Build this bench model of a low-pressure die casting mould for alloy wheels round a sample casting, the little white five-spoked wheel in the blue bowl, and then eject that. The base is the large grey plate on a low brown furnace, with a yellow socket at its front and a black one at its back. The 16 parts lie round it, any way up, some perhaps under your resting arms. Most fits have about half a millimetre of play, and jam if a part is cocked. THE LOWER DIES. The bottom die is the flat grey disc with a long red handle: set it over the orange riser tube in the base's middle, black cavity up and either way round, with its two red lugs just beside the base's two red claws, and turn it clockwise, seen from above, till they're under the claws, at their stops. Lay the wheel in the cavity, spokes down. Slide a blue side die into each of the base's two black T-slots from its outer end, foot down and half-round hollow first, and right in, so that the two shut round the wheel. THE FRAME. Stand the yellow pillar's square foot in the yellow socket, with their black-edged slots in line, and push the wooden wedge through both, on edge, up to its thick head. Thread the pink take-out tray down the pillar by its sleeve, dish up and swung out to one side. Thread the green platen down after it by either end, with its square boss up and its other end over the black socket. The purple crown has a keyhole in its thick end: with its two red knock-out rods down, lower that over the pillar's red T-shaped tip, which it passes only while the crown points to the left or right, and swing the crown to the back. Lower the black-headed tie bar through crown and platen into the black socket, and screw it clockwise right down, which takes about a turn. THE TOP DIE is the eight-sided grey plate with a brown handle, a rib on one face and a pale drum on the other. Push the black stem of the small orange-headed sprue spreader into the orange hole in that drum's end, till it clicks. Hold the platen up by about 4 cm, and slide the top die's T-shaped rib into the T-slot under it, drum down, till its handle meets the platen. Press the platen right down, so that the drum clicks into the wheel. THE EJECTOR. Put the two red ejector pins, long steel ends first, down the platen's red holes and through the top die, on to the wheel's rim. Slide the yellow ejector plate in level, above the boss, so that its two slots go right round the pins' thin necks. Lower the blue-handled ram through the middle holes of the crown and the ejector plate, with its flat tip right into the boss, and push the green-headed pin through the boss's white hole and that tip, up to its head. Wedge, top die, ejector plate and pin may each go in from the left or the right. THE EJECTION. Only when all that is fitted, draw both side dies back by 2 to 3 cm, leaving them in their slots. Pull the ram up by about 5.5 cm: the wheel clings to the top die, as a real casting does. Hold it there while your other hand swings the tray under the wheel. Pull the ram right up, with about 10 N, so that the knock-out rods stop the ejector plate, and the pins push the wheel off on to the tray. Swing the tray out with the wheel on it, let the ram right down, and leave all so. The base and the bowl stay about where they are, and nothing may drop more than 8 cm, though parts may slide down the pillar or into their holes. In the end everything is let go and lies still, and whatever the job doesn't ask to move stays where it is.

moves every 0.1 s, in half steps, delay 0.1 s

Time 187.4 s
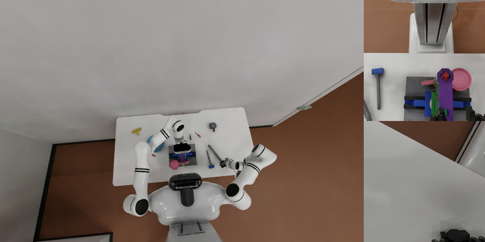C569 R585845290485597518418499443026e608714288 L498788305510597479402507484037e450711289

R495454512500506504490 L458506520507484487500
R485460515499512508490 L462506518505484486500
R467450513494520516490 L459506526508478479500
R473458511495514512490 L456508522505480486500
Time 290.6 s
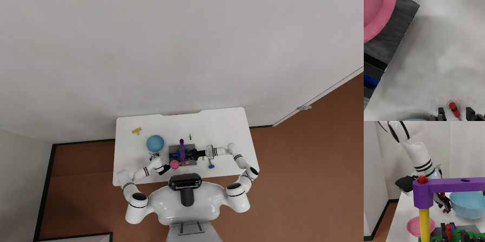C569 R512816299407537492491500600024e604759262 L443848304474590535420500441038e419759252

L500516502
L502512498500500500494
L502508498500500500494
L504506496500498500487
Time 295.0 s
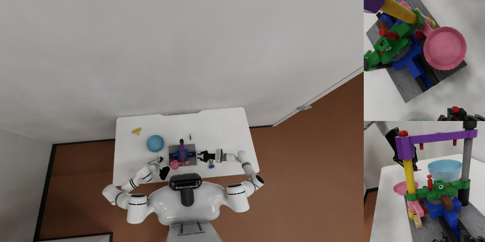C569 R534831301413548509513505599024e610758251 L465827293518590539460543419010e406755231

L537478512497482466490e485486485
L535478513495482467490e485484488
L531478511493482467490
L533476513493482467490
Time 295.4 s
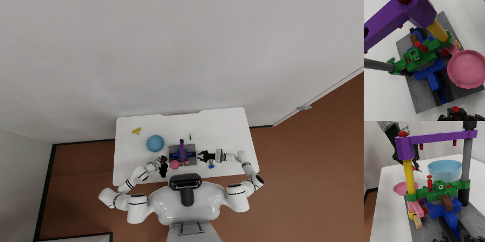C569 R534831301413548509513505599024e610758251 L472823294534586538479547414010e404753227

L531478513491482467490
L531476513489482467490
L527476515489484469490
L528476517489486469490
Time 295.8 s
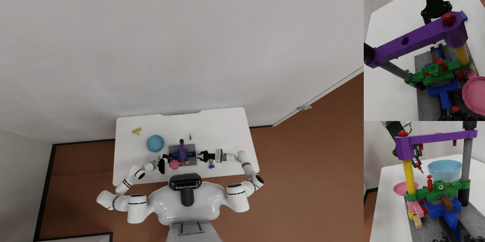C569 R534831301413548509513505599024e610758251 L481817296551577537503541409010e403751226

L526480521487484467490e488486515
L526480527485486466490e492488519
L521486530483488470490
L522486538483486468490
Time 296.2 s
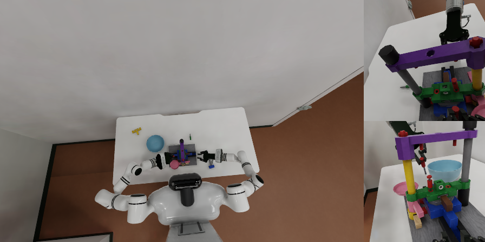C569 R534831301413548509513505599024e610758251 L486814299564569534519529406010e402750227

L524486541483488468490
L522488540481488468490
L521490536483492472490
L517492530482492474490
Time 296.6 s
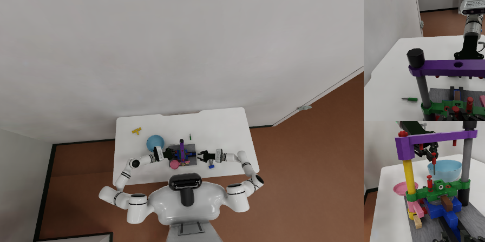C569 R534831301413548509513505599024e610758251 L491810307577555531532509406010e406754233

L526492523488494483490
L534496517493498491490
L527498509
L522502506
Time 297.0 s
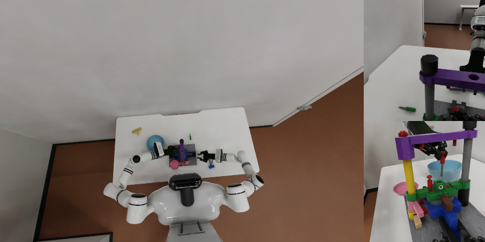C569 R534831301413548509513505599024e610758251 L496809310581551530534501406010e409757237

L522502504
L526500503
L524498502e514512501
L520498502e512512501
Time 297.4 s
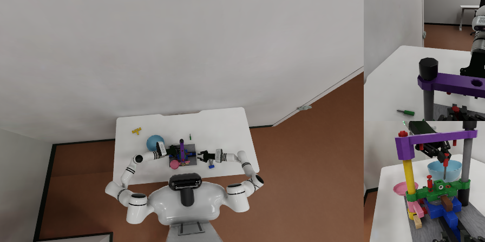C569 R534831301413548509513505599024e610758251 L500810310581551529534500406010e411758238

L516502504
L510510503
L508514503
L506508503
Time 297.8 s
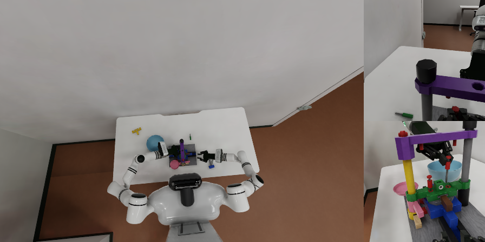C569 R534831301413548509513505599024e610758251 L502811310581551530534500406010e413759238

L504502500
hold
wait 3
L502502500503502492490
L500502500506504484490
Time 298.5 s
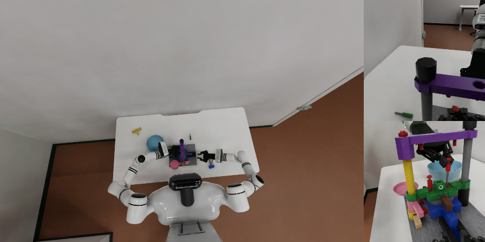C569 R534831301413548509513505599024e610758251 L503811310582548529532502405010e414761238

L494508501504500482490
L496506502502500484490
L498504500499500492490
hold
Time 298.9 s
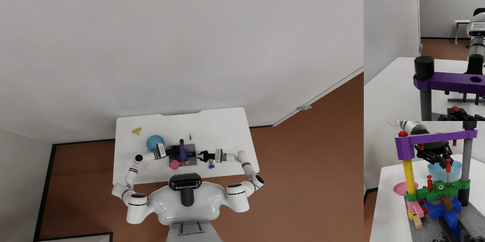C569 R534831301413548509513505599024e610758251 L502813310587540529532501405010e418764237

hold
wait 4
L500504500
L500510500
L500512500
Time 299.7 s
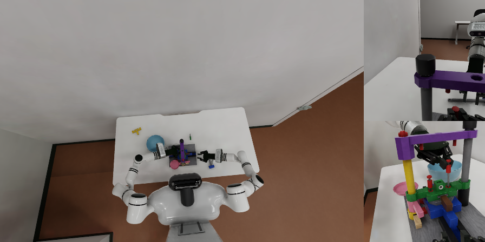C569 R534831301413548509513505599024e610758251 L502813310587540529532501405010e419764237

L500514500
L498514498
L496512498
L494512497
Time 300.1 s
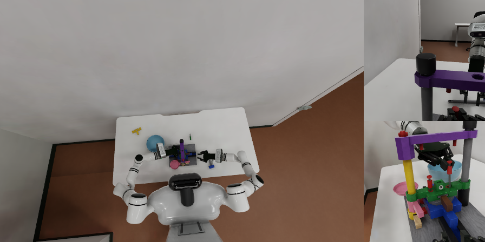C569 R534831301413548509513505599024e610758251 L503813311588538529532500405010e419764237

L494512497
L494512497
L494512497
L494512497
L494512497
L494512497
L494512497
L494512497
L494512497
L494512497
L494500497
L494486497
L496490498
L500496500
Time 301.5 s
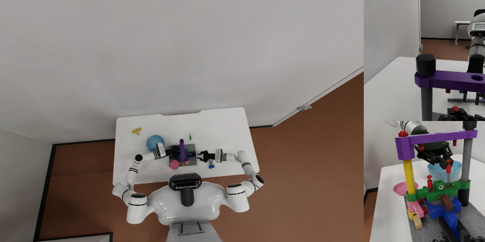C569 R534831301413548509513505599024e610758251 L502812311587540529532500405010e418764237

hold
hold
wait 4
L498506498500500502490
L498510496
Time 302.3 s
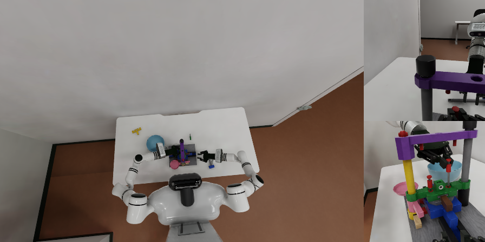C569 R534831301413548509513505599024e610758251 L502813310587540529532501405010e418764237

L498514498
L498516500
L498512500
L500504500
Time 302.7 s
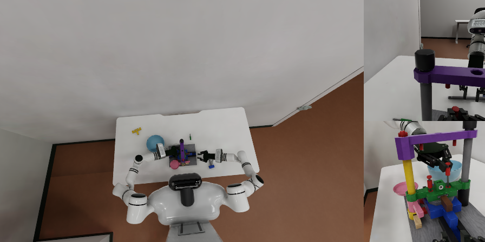C569 R534831301413548509513505599024e610758251 L502815310587540530532501405010e419764237

hold
hold
L502508500
L502512500500502498490
L502510500
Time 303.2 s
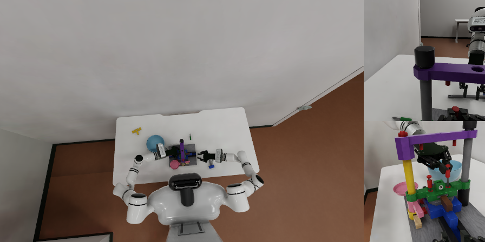C569 R534831301413548509513505599024e610758251 L502816310587540529531501405010e420765237

L502510500
L502510500
L502510500
L502510500
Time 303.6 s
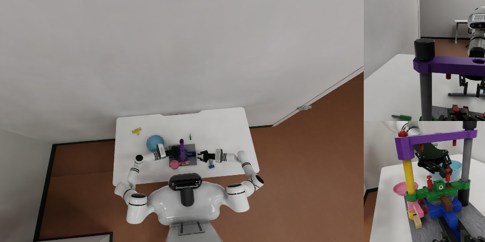C569 R534831301413548509513505599024e610758251 L502819310587540529531501405010e421765238

L502506500
hold
hold
hold
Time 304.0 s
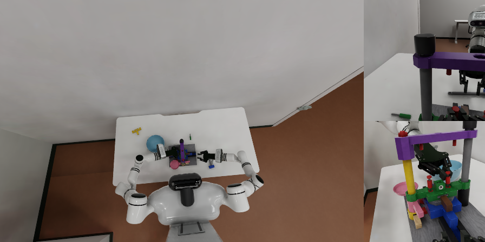C569 R534831301413548509513505599024e610758251 L502820310587540529531501405010e422766238

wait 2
L502498500500500498514
L502498500500500498514
L500500500500500500512
L496502502
L496502502
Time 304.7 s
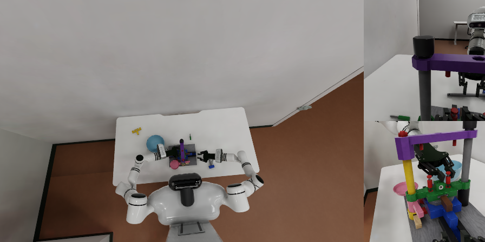C569 R534831301413548509513505599024e610758251 L503819310587539529531500405023e421765238

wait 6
L480492494
L461482488
L445476485496496500500
L437472486496494502500
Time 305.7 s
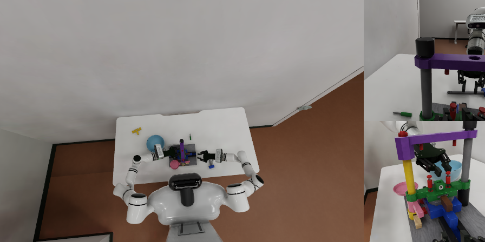C569 R534831301413548509513505599024e610758251 L496817309587540529532500405023e418764236

L455482490
L456482500491490505500
L443478506485482507500
L437478508489482509500e473480467
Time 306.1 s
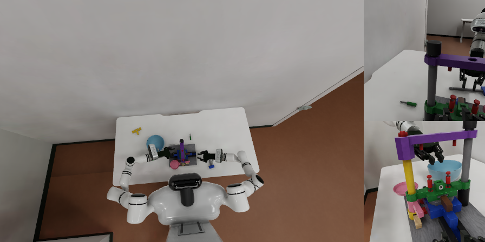C569 R534831301413548509513505599024e610758251 L485812309583545534540495408023e411760231

L437482508489482511500e477480470
L437478510489480509500
L439480510489480509500
L437482510489480509500
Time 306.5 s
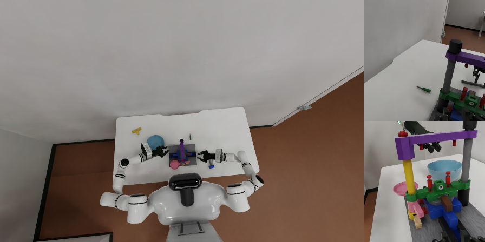C569 R534831301413548509513505599024e610758251 L473809311575552540552490415023e406755226

L433482511489478511500
L441486508489480509500
L443492510489478509500e486480483
L434498514487470511500e488480483
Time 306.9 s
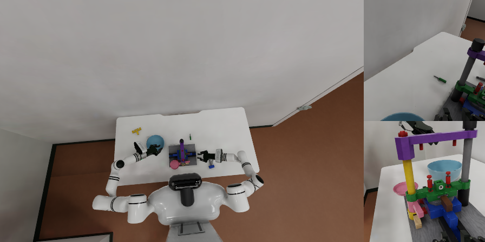C569 R534831301413548509513505599024e610758251 L459806314563562547567486427023e400748223

L457498510493480507500
L461504508493482505500
L448512515487470507500
L438516516487466511500
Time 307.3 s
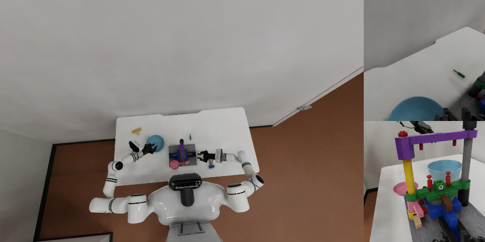C569 R534831301413548509513505599024e610758251 L447807317549569553582485444023e398745221

L444516517491468511500
L444516517491466509505
L446516517493466507505
L448516519495468508500
